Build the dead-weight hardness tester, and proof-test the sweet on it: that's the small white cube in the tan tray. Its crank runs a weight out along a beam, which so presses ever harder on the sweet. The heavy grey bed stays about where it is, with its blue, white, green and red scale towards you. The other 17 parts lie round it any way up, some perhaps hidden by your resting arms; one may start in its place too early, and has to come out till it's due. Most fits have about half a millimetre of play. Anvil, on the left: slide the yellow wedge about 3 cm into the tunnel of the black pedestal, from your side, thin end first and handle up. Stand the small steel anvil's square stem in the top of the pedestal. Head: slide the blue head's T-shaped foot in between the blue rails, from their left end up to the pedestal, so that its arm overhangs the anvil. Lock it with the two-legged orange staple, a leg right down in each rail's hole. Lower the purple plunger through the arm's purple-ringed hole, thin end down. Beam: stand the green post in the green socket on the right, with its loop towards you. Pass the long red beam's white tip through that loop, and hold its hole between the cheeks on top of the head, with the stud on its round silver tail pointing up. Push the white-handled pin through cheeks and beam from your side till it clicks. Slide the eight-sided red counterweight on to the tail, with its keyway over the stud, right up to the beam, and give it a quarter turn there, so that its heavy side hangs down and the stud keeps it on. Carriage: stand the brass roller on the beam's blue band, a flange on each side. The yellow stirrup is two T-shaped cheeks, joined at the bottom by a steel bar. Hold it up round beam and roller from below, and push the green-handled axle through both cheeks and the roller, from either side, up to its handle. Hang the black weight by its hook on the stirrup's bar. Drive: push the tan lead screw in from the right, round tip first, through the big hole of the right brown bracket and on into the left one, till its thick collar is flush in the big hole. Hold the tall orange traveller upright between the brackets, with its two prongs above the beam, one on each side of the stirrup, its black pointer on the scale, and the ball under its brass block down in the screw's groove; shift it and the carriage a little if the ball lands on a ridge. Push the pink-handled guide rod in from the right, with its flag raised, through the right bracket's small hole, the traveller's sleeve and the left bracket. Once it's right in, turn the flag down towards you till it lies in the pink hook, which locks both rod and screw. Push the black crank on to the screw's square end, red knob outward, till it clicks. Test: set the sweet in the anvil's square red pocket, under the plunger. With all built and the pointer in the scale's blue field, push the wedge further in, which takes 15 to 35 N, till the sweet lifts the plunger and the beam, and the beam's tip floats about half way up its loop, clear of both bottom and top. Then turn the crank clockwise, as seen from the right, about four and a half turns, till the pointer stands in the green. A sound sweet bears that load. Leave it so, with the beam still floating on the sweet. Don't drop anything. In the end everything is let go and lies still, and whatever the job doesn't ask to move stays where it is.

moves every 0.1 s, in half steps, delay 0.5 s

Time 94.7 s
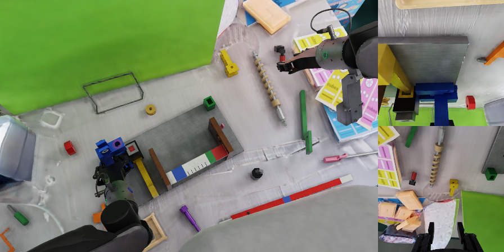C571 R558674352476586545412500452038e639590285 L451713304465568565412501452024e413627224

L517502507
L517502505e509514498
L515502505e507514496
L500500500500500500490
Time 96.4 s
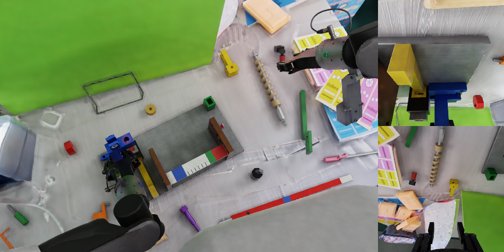C571 R558674352476586545412500452038e639590285 L456713307465567565412500452024e416631227

hold
hold
L500500500500500500514
L500500500500500500506
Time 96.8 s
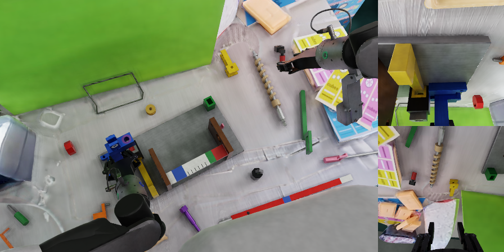C571 R558674352476586545412500452038e639590285 L456713307464567565412500452024e416631227

hold
L501510488
L501510488
L501510490
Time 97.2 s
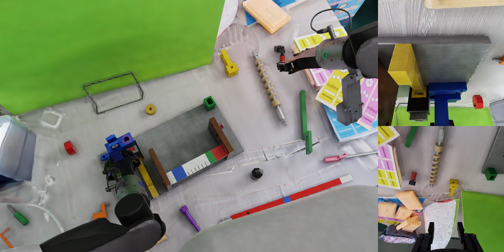C571 R558674352476586545412500452038e639590285 L456712307464567565412500452025e416631227

L501510490
L501510490
L501510490
L501510490
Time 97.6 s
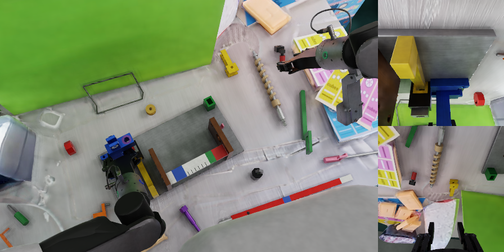C571 R558674352476586545412500452038e639590285 L455711309464566566413501452030e416631227

L501508490
L500506494
L499504496
L499502496
L499502496
L499502498
L499502498
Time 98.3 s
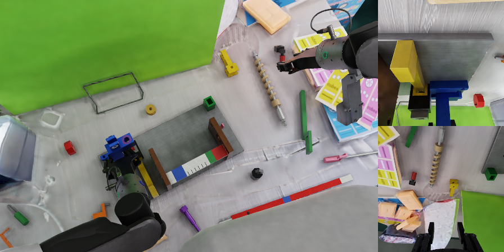C571 R558674352476586545412500452038e639590285 L456712308464567565412500452029e416631227

L499502498
L501502498
hold
hold
L499502498
L499502498
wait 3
L510482480
L520462462
L512464453497496491508
L494474450494490484508
L480482463492484477505
L480490475490482472500
L477486485490480472500
L476484489491478472500
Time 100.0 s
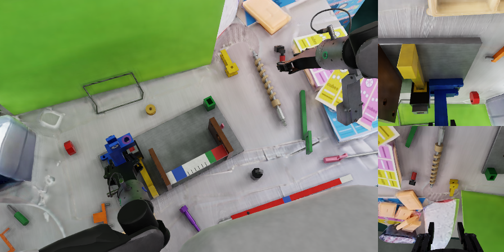C571 R558674352476586545412500452038e639590285 L458708301465569563413501451032e414629224

L476484489491480472500
L477486487491480472500
L474486488491480472500
L476488489490480472500
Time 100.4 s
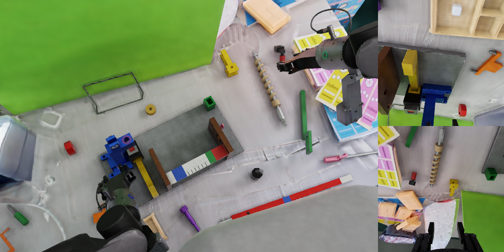C571 R558674352476586545412500452038e639590285 L455707293472581552421512439037e409623217

L472488488489478474500
L470488489491478474500
L472490490491480474500
L470492487491480474500
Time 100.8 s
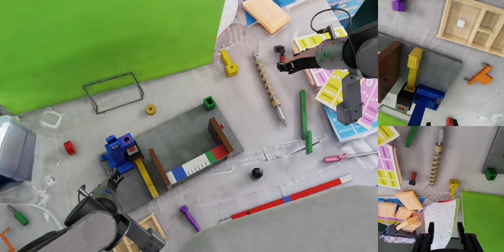C571 R558674352476586545412500452038e639590285 L452706288484590540435522427037e406616210

L470494487489480474500
L469496485488478476500
L470496489490478476500
L471498485489480474500
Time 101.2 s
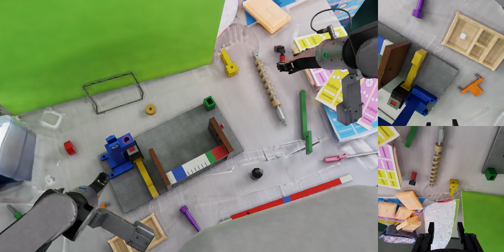C571 R558674352476586545412500452038e639590285 L448705284500595530452526416037e405609203

L472500483489480474500
L470502483489478474500
L472504483487478473500
L472504483487480473500
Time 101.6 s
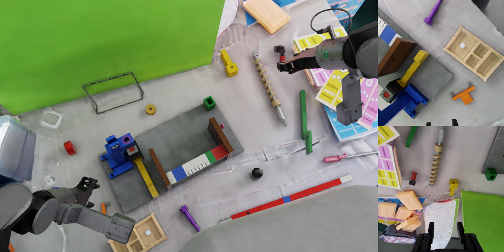C571 R558674352476586545412500452038e639590285 L445705279516596522471526408037e404605198

L472504481487480473500
L471504479487478473500
L473516479487480473500
L473528477487480475500
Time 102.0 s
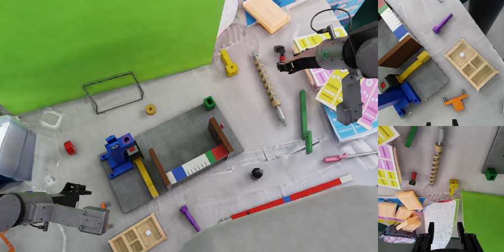C571 R558674352476586545412500452038e639590285 L441705275534593516490521403037e405602196

L482538482489484480500
L487538488493490488500
L494534492494494492500
L495526494495496494500
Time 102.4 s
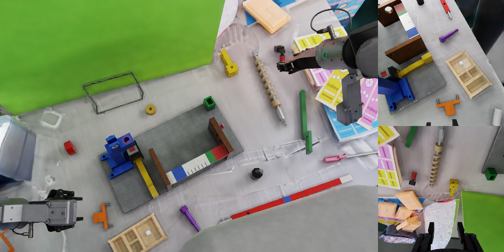C571 R558674352476586545412500452038e639590285 L437706271551585514508512401037e405603196

L497522495497496495500
L497518495497496495500e504520501
L497514497e504520501
L498512499499498496500
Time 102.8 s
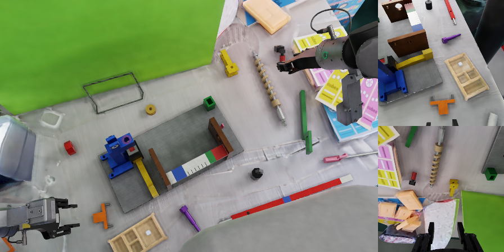C571 R558674352476586545412500452038e639590285 L434713268559579514518505402037e405607198

L498512499499498496500
L498514501499496496500
L498508501
hold
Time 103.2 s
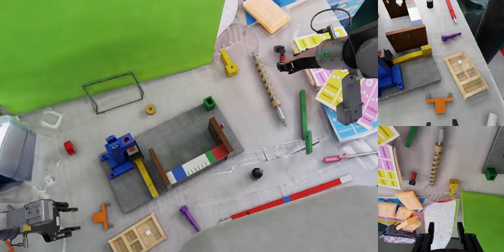C571 R558674352476586545412500452038e639590285 L433716267561578514520502402037e405611200

hold
hold
hold
L516518503
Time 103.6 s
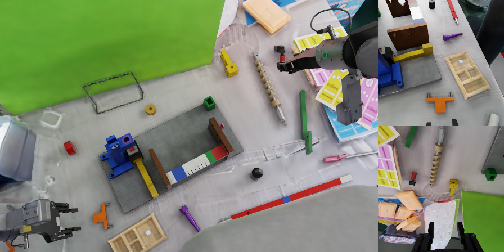C571 R558674352476586545412500452038e639590285 L433719267563576515522501402037e406613201

L527534506
L532536503
L524528505
L518524503
L514520502
L510514501
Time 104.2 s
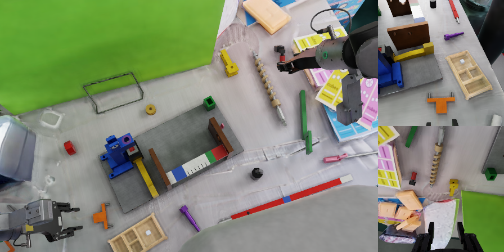C571 R558674352476586545412500452038e639590285 L435722268563576515522501402037e406615202

L508512500
L508512500
L508512500
L508512502
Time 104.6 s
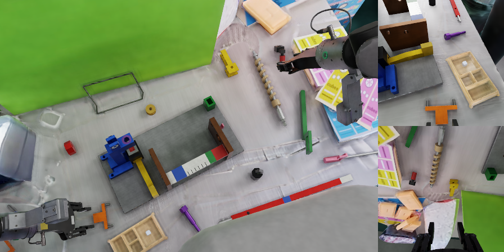C571 R558674352476586545412500452038e639590285 L440727269564576515522501402037e407618204

L506512502
L504508499500500500463
L501504498500500500463
L498500499500500500476
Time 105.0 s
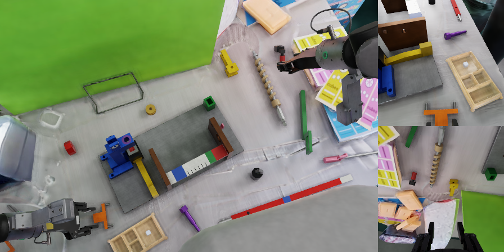C571 R558674352476586545412500452038e639590285 L442729269564576515522501402037e408620204

L498500499500500500477
L500500500500500500477
L500500500500500500477
hold
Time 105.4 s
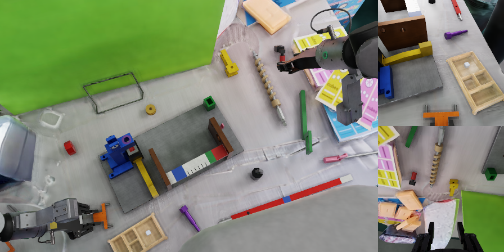C571 R558674352476586545412500452038e639590285 L442730269564576515522501402023e408621205

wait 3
L500476500
L500452500
L496426507507508504490
L497412510513514506490
L497396512521520508490
L497386510524526509490
L497380512528528510490
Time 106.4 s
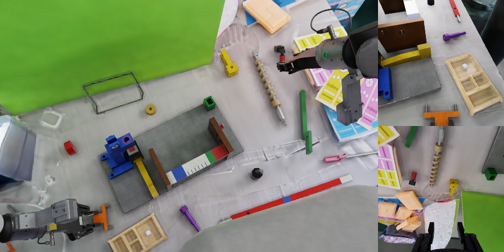C571 R558674352476586545412500452038e639590285 L443726268564575514522500402023e407617203

L496380513528528510490
L497380512526528510490
L497380512528528510490
L496390513528528510490
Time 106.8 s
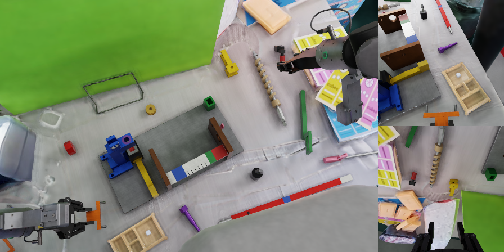C571 R558674352476586545412500452038e639590285 L443707269563577514507512401023e405606196

L498400514528528510490
L499416516528528510490
L499430518528528510490
L498448520528528510490
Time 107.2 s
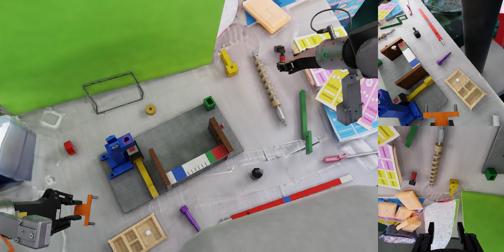C571 R558674352476586545412500452038e639590285 L443683270561578516485530406023e406596189

L499462523528528512490
L501476525526528510490
L504484528527530508490
L502490528526528510490
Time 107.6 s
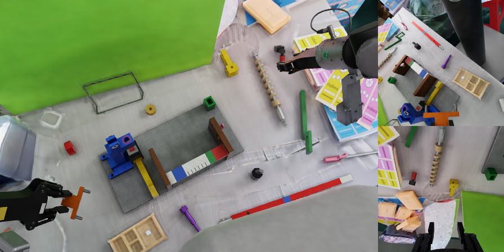C571 R558674352476586545412500452038e639590285 L443666273559578518464546419023e407591185

L504490528526526510490
L504490528527528508490
L502490528527528508490
L502492528527528508490
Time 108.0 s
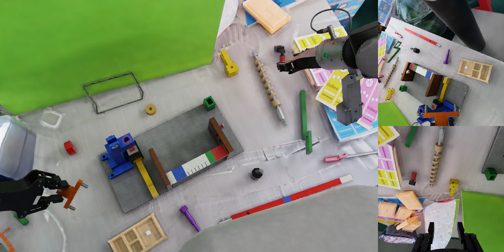C571 R558674352476586545412500452038e639590285 L443661277558579520445556438023e407592186

L504492528527528508490
L504492528524528509490
L505494526524528509490
L505496525525530507490
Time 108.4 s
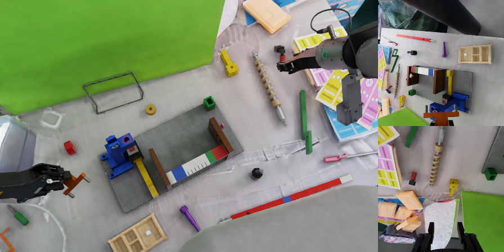C571 R558674352476586545412500452038e639590285 L444660282556579524430561463023e405594189

L503496526525528507490
L505498526525528507490
L505500526525528507490
L505500526525528507490
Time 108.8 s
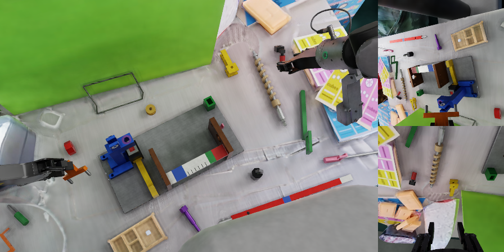C571 R558674352476586545412500452038e639590285 L444660287556578527421560490023e405596193

L505502526525528507490
L505510525525528507490
L504518522526528510490
L503534518524528509490
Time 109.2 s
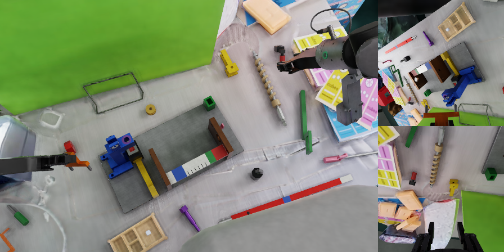C571 R558674352476586545412500452038e639590285 L445661292557577529418554518023e404598197

L504548516525528507490
L503564509521524506490
L503572505519522508490
L503556503513518506490
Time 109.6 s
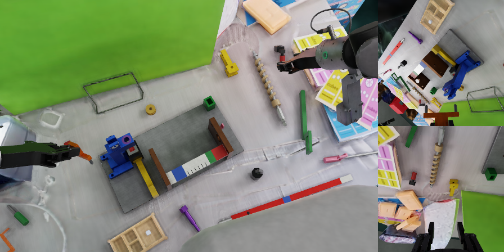C571 R558674352476586545412500452038e639590285 L445663297558575531421542545023e404600200

L504556501512516503490
L501566502515518505490
L502576499513518506490
L502548499508510502490
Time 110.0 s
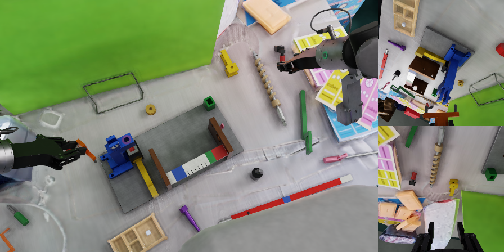C571 R558674352476586545412500452038e639590285 L445675300559574533429527565023e404603203

L502546501508510502490
L499562504513516506490
L502574501515518506490
L502550499510512503490
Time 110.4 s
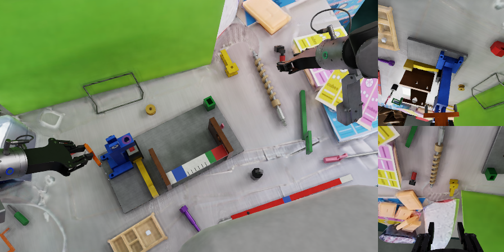C571 R558674352476586545412500452038e639590285 L446687300560572533438517576023e404607207

L502542499506508502490
L501542502508508502490
L502542501506508502490e502504528
L500534500506508502490e500498527
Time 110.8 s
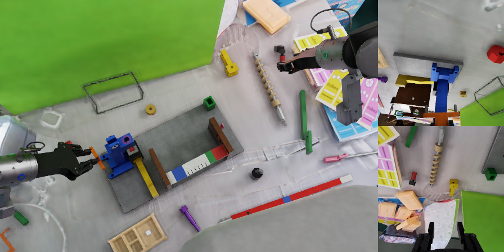C571 R558674352476586545412500452038e639590285 L446699301561571533446508584023e405612211

L497524503505506504490
L497514503
L501510502
L502514501
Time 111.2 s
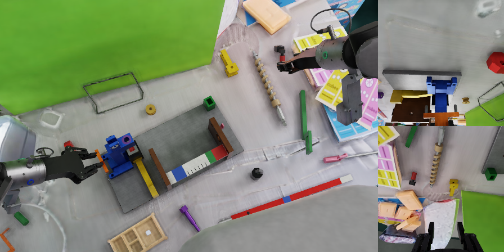C571 R558674352476586545412500452038e639590285 L447708301563570533450503587023e406615214

L504514499e501492519
L502514499500502500490e499488523
L499512502
L501510504
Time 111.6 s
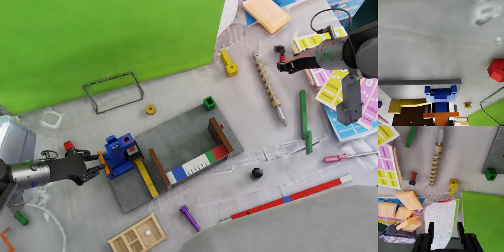C571 R558674352476586545412500452038e639590285 L446711302562571533452501588023e406615218

L501506504
hold
Le498492506
Le498492506
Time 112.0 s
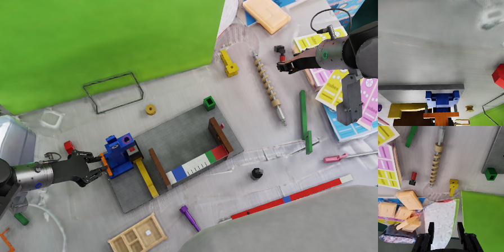C571 R558674352476586545412500452038e639590285 L447714301563571533453501588023e407615220

hold
L499496502
L499496502
hold
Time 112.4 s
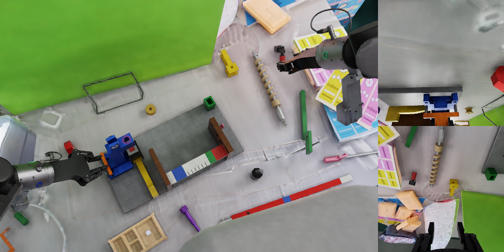C571 R558674352476586545412500452038e639590285 L447715301563570533453501588023e407615221

hold
L499502502502502499490
L498506501505502497490
L498510499
L501510498
L502508501e500492515
L500510500e501490517
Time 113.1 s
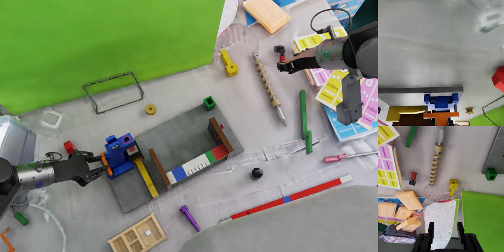C571 R558674352476586545412500452038e639590285 L447715302563570533453500589023e407615222

L498506499
hold
hold
hold
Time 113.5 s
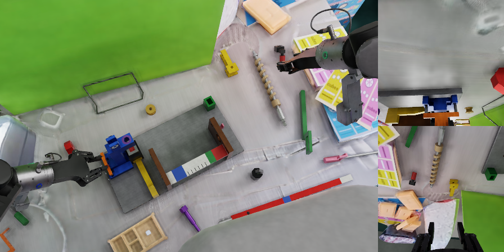C571 R558674352476586545412500452038e639590285 L447716302564569534453500588023e407615223

L500504500
L502508501
L502512501
L502514501
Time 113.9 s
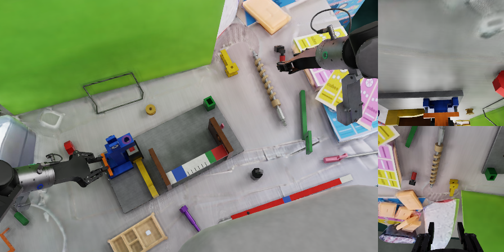C571 R558674352476586545412500452038e639590285 L447717302564569534454499589023e407614225

L502512501
L502510501e502494515
L502506501e500490515
hold
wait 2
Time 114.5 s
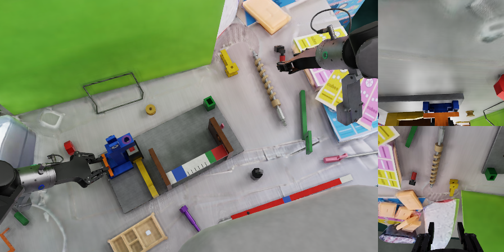C571 R558674352476586545412500452038e639590285 L447719302564569534454499589023e408615226

hold
L502500501
L502498501
L502498501502500501514
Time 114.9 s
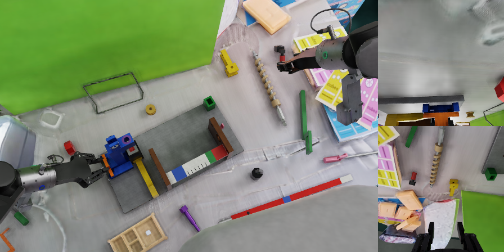C571 R558674352476586545412500452038e639590285 L447720302564569534454500589023e408614227

L500500500502502501511
L500500500500502500508
hold
hold
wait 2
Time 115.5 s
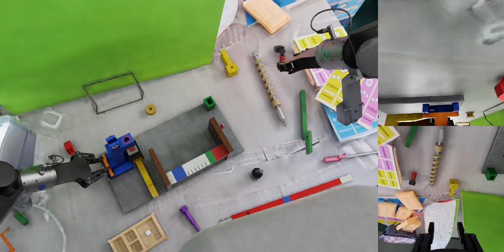C571 R558674352476586545412500452038e639590285 L447719302564569534454499589032e408614227

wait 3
R505516475495514503500 L484482491
R510532451488528507500 L470464483
R507530456488518505500 L472472490
R508528459491518503500 L478468481
R510534447488528507500 L477456464
R507530454488518505500 L479466473
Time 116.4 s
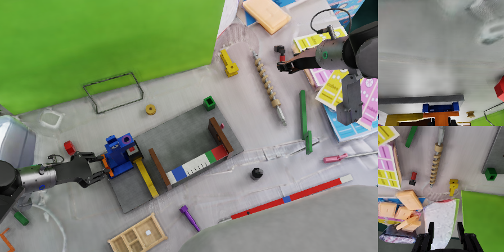C571 R559674352477586546410499457038e639590285 L446718301564569533455499589032e407613226

R505524462488514505500 L486466469
R505526462488520507500 L488456455
R506528458488520507500 L485454454
R504528459488520507500 L486452454
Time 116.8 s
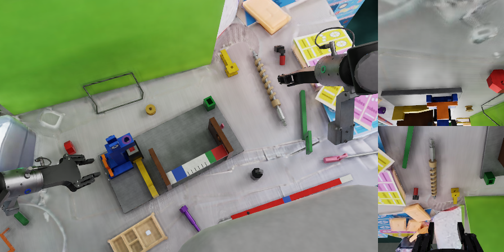C571 R560680342481588542404492474038e640591283 L441711296564569533455499589032e405608220

R499528460487522509500 L488450450
R499526462487518509500e504514493 L486452454
R496524463485516510500e504514493 L486452456
R496528463482520511500 L486448454
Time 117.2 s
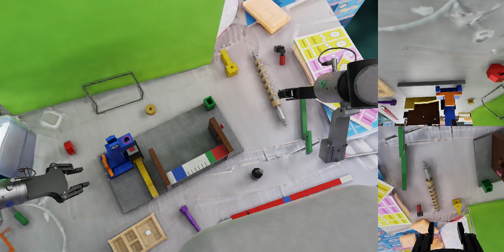C571 R561685335482591538402486487038e641592282 L438703289564569533454499589032e403603210

R494524471486518511500 L485452458
R490522476486516512500 L485450458
R487522475483516514500 L485448454
R489520482485514510500 L485452458
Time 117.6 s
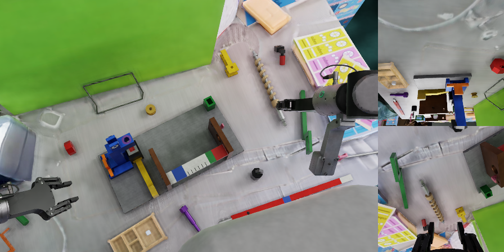C571 R560690327480593532402478503038e641594281 L435694278564569533455500589032e404597197

R484518485484512512500 L485452458
R478516489483512516500 L485450454
R479514492483512514500 L484454456
R470514495481510515500 L492474479
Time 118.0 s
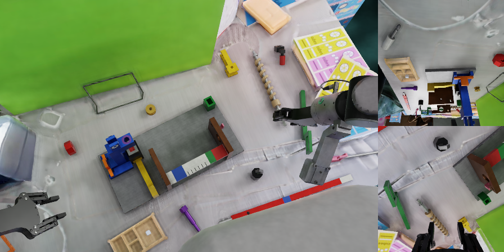C571 R558694322474594524406470518038e641595281 L432684268564569533455500589032e407594185

R457512498475510520500 L497490497
R452512500473514519500 L502496501
R449512502474514517500
R444512498473516515500
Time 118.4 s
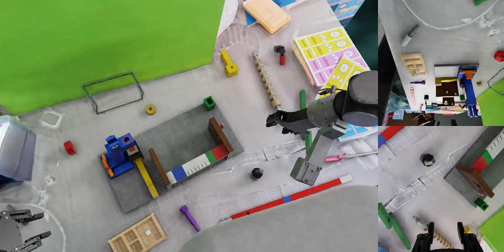C571 R553697319467593515412463531038e640595284 L430675259564569533454500589032e412591175

R442512499471518512500
R438512496472520509500e462528537 Le498486506
R437512494472522504500e463532535 Le496484507
R440512484473524500500 L501504496
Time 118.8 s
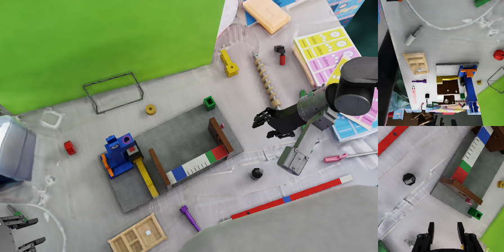C571 R543699318454589501422458546038e635596290 L429674258564569533454499589032e413590172

R447512482477524499500
R452512478480526496500
R459512475481528492500
R464510466484530491500
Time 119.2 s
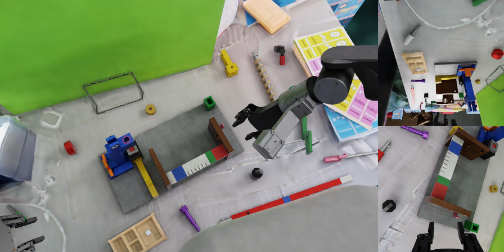C571 R530700318447584491434466567038e628600298 L429673259564569534454499589032e413589173

R467510463486532490500
R468510459486530490500
R468510459486530490500
R470512460487530488500e475542505 Le498488506
